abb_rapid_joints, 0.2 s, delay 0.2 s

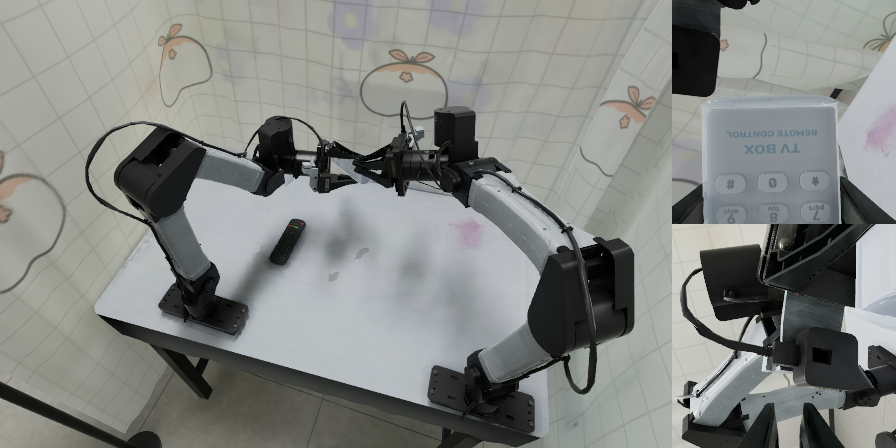R joints 34 83 70 -12 -54 75, 253 24 320, -1 97 -25, -11 -25 -96, 13. L joints -19 90 42 46 60 67, 319 47 249, 20 -98 -2, -41 -7 -91, 51. Camera -295 -103 812, 61 20 -77, 31 -95 1
T_ROB_R: MoveAbsJ [34.1,82.7,69.6,-12.2,-53.7,75.4], vmax, fine, tool0;
T_ROB_R: g_MoveTo 13.0;
T_ROB_L: MoveAbsJ [-18.8,89.5,42.2,45.7,60.0,67.0], vmax, fine, tool0;
T_ROB_L: g_MoveTo 50.6;

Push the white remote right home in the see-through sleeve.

T_ROB_R: MoveAbsJ [32.2,79.5,67.9,-15.4,-58.8,72.7], vmax, fine, tool0;
T_ROB_R: g_MoveTo 11.8;
T_ROB_L: MoveAbsJ [-21.0,94.8,49.3,29.8,50.4,71.4], vmax, fine, tool0;
T_ROB_L: g_MoveTo 10.0;
